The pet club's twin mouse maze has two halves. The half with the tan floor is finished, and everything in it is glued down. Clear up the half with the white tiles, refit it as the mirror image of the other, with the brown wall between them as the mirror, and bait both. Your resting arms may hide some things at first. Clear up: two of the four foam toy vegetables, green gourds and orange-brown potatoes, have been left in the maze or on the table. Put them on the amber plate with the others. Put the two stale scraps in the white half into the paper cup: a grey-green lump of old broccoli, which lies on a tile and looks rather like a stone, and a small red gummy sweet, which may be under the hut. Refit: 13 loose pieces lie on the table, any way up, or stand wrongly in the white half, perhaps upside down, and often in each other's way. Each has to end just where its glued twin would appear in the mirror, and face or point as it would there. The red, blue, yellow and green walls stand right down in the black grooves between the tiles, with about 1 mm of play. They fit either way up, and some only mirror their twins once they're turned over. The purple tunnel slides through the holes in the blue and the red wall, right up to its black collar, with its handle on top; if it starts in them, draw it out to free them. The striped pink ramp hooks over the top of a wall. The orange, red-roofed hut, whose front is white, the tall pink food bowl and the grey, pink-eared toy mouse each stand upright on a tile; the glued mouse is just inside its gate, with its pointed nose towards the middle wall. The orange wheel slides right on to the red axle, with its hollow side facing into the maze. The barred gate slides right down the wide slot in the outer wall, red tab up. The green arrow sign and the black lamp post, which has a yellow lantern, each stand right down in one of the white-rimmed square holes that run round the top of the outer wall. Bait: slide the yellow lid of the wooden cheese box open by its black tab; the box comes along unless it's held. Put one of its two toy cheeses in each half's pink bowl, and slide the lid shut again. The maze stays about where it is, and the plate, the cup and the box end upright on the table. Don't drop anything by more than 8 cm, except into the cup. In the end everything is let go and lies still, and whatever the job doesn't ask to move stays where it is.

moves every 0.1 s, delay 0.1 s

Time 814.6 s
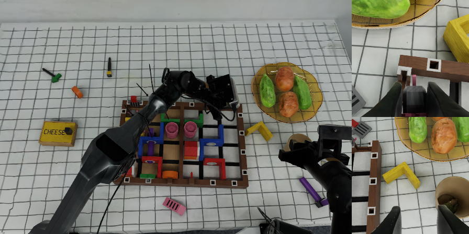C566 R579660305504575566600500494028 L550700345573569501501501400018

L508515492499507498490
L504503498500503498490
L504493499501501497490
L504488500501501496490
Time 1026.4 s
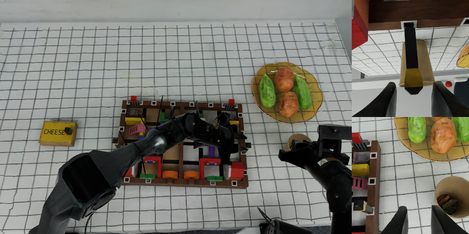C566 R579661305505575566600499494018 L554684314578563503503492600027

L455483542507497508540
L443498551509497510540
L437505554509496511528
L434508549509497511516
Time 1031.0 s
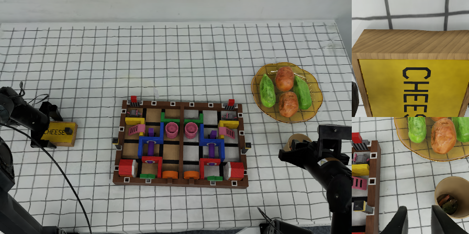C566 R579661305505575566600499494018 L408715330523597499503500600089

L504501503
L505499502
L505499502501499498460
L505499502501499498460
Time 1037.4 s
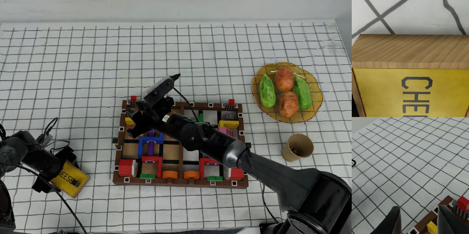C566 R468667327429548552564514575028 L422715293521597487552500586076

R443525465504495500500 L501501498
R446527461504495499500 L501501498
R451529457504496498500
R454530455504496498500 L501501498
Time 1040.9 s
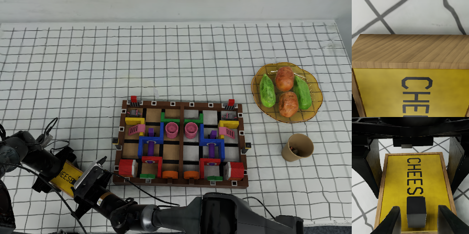C566 R431705288426550546553500585028 L422716293521597487552500586076

R497504501
R498503500
R498503500499499499472
R498503501499499499472
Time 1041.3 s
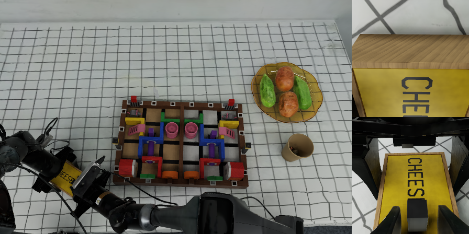C566 R430706288426550545552500585015 L422716293522597487552500586076

R498502500500499499485
R499502501500500500486
R499502501499500500486
R499502501499500500486
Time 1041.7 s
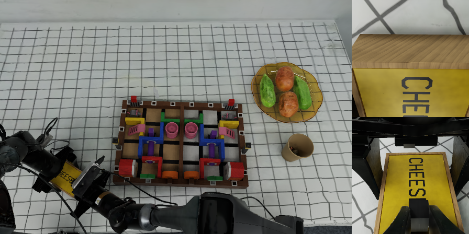C566 R430706288426550545552500585015 L422716294522597487551500586076

R499502501
R499502501
R499502501
R499502501
R499502501
R499502501
R499502501
R499502501
R506502496 L499501499
R513503491 L497501501
R520504487 L497500501
R525504484 L497501501
R527504483 L498501501
R527504483 L498501501
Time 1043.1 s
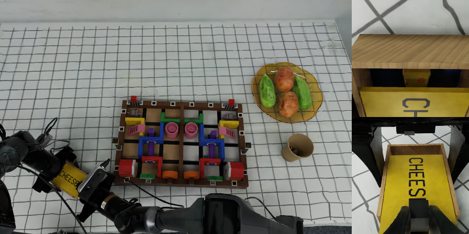C566 R436706284426550545552500586015 L422716294522597487551500586076

R527504483 L498501501
R527505484 L497501501
R527505484 L498500501
R526505484 L498500501
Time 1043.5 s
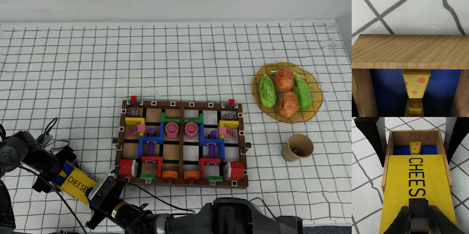C566 R443705280426550545552500585015 L422716294522597487551500586076

R519504489 L498500501
R513504493 L498500501
R508504496 L498500501
R507504497 L498500501
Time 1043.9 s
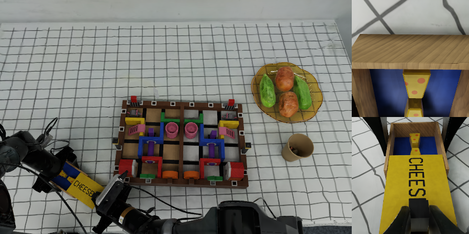C566 R446706278426550545552500585015 L422716294522597487551500586076

R507504497 L498500501
R507504497 L498500501
R506503498 L498500501
R504503499 L498500501
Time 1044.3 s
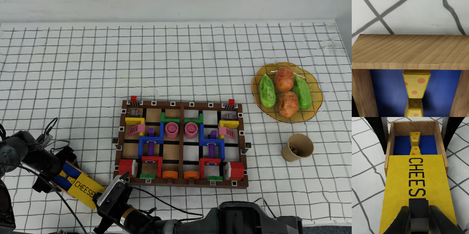C566 R447706277426550545552500585015 L422716294522597487551500586076

R502503499 L498500501
R501502499 L498500501
R501502499 L498500501
R501502500 L498500501
R501502500 L498500501
R501502500 L498500501
R500502499 L498500501
R500502499 L498500501
L498500501
R500501499499500499514 L498500501500501500514
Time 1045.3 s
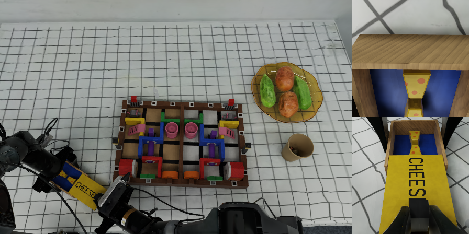C566 R448706277426550545552500585015 L422716293522597487551500586076

R500501499499500499514 L498500501500501500514
R500501499500500499511 L498500501500500500512
R497495502 L498498502
R496493503503500502500 L499498502
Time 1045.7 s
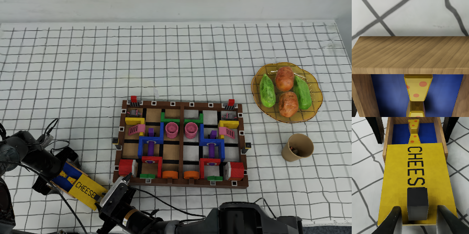C566 R449708277428553544553501585027 L422716293522597486552500585089

R496493503502500502500 L499498501
R496493502
R496494502
R497495501
R498496501
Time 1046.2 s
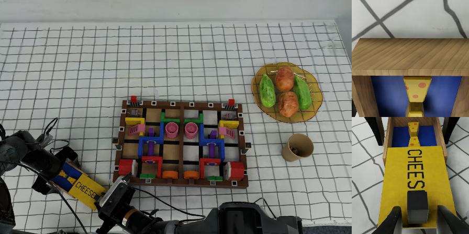C566 R448707277427552545553501585027 L422716294522597486552500585089

R499498500
hold
hold
hold
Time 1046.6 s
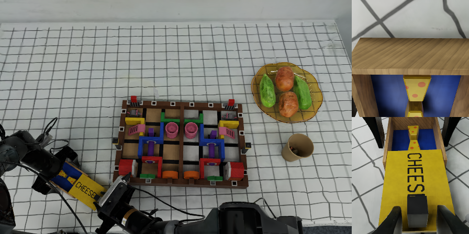C566 R448707277427551545553501585027 L422716294522597487552500586089

hold
R507492496 L498488501
R514485492 L495476503
R514465495501501499500 L494476503504500508500
R510449499 L494483501507500515500
R511438514498503501500 L497491501510499518500
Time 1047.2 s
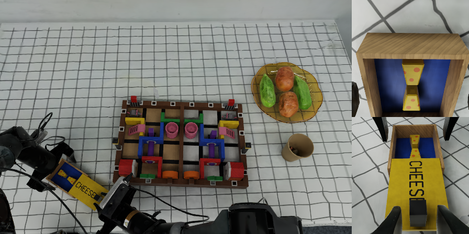C566 R451697276427550547553498585027 L420709295516598491551500586089

R511434524495501504500 L498495503512499517500
R518440539494502507500 L499499503509499511460
R524446550494503508500 L499500503505500506460
R533455554494503508500 L500502501502501503460
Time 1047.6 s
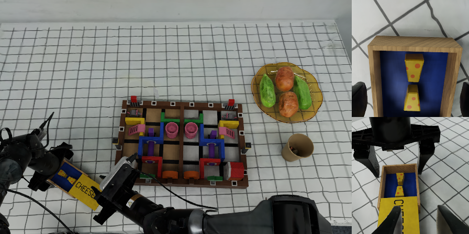C566 R455676288425546548556506583027 L419707296501600500549499587055

R539461554495503507500 L500502500501501501476
R547468550495503506500 L501502500501501501488
R553472546495504504500 L501502500
R560477541495505502500 L501502500
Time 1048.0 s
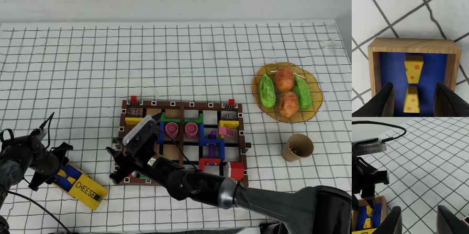C566 R470660310425541552561514578027 L419707296500600501550499587031

R564479537496506501500
R569484530496507499500
R572488525496507497500
R576493518495509495500
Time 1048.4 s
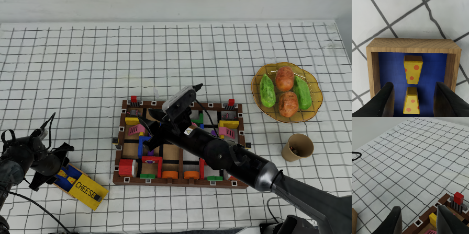C566 R493652323430541558569515571027 L419708296500600501550499586031

R578497512494511495500
R581502505492513493500
R582506500492514492500
R582510493490516492500
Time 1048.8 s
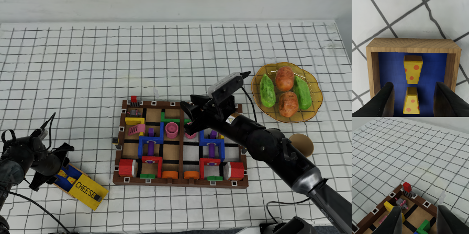C566 R520649328443548567580512559027 L420708296500600501550499586031

R582514487490517492500
R580517480488520491500
R579519475487521491500
R577521468486524492500
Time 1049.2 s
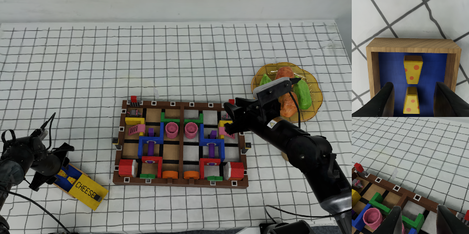C566 R547652324465559573592507538027 L420708296500600501550499586031

R576523463486525492500
R570525456485527493500
R567525452485528494500
R553523456486525496500
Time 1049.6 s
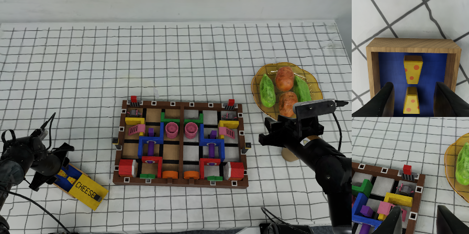C566 R569656314490568572599501512027 L420708296500600501550499586031

R540520461488521497500
R521514475492513500500
R509511485495507501500
R502508492496503502500
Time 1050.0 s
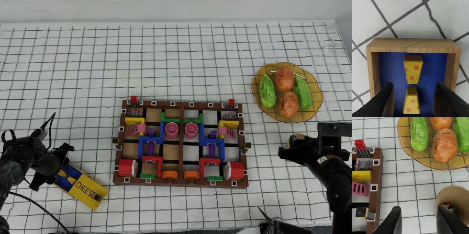C566 R579658306505573568600497495027 L420708296500600501550499586031

R499507494497501502500
R499507495497501502500
R499506496498501502500
R498505496
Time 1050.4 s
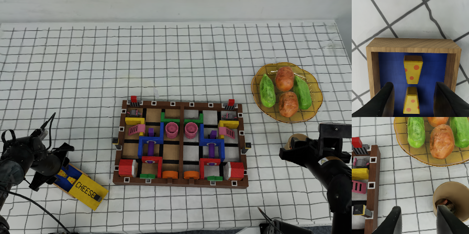C566 R579660305505574567600498494027 L420708296500600501550499586031

R499504497
R499502499
hold
hold
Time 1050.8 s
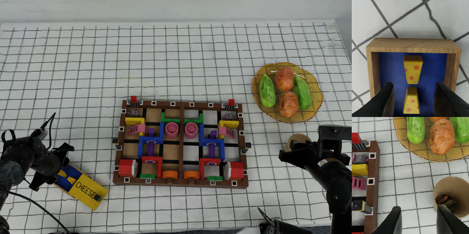C566 R580660304505575566600498494027 L420708296500600501550499586031

hold
L495506503500501501500
L490512506501501502500
L491518506
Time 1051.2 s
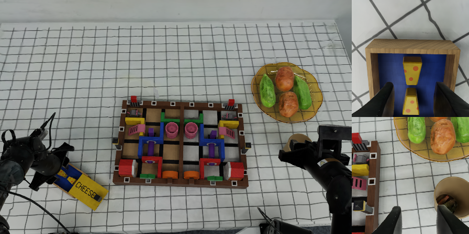C566 R579660304505575566600499494027 L418709297499600502551499586031

L494523503
L497517500
L498510499
L498505499
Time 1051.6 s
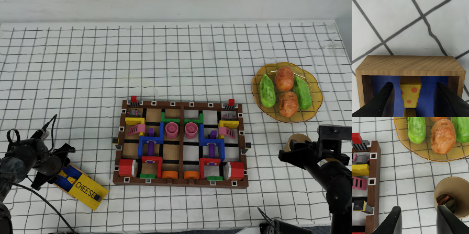C566 R579660304505575566600499494027 L418713297498600503551498586031

L498504499
L498504498499500499470
L499503499499500499470
L500502499499500499484
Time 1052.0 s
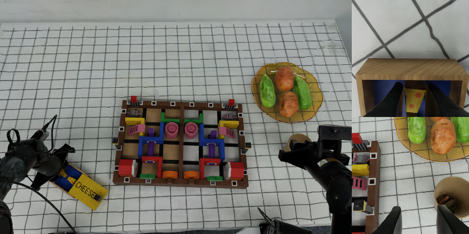C566 R579660304505575566600499494027 L417714297498600503552499586016

L501501499499500500485
L501501499499500500485
L501501499499499500485
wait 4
L500488500
L500475500
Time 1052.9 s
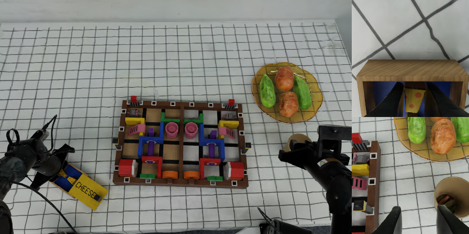C566 R579660304505575566600499494027 L417714297498600503552499586016

L505458509500506500490
L510445519502512500490
L521451534504523501490
L530461542505532501490
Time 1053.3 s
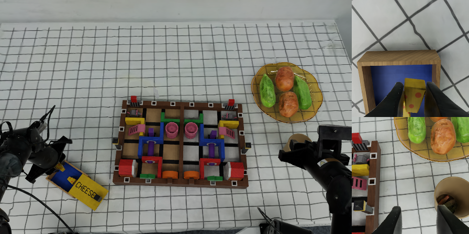C566 R579660304505575566600499494027 L419701303499600503560498580016

L539472546505537502490
L544479546505539502490
L550483543504539502490
L554484540504539502490
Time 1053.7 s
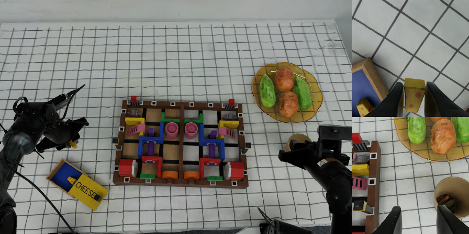C566 R579660304505575566600499494027 L434694321501600509589495544016

L559485536505538502490
L563486533506538502490
L567487527506538502490
L570488523506539502490
